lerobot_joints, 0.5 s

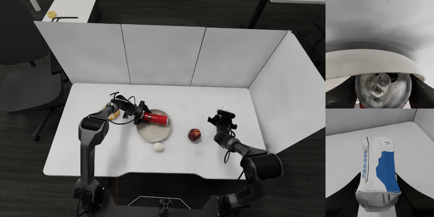R joints 15 95 -38 48 -32 -30, 414 -304 131, 84 -21 -50, -25 -97 -2, 35. L joints -9 131 -89 -51 55 -53, 433 101 32, 4 -66 -75, 97 -16 19, 57. Camera -83 9 994, 52 1 -85, 5 -100 2
{"right_j1.pos": 15.0, "right_j2.pos": 95.4, "right_j3.pos": -37.6, "right_j4.pos": 48.4, "right_j5.pos": -32.1, "right_j6.pos": -29.7, "right_grip.pos": 35, "left_j1.pos": -9.3, "left_j2.pos": 130.5, "left_j3.pos": -88.7, "left_j4.pos": -51.2, "left_j5.pos": 54.5, "left_j6.pos": -53.2, "left_grip.pos": 57}

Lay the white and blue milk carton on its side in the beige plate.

{"right_j1.pos": 17.5, "right_j2.pos": 89.4, "right_j3.pos": -38.7, "right_j4.pos": 44.4, "right_j5.pos": -21.3, "right_j6.pos": -9.2, "right_grip.pos": 30, "left_j1.pos": -9.3, "left_j2.pos": 130.5, "left_j3.pos": -88.7, "left_j4.pos": -51.2, "left_j5.pos": 54.5, "left_j6.pos": -53.2, "left_grip.pos": 52}
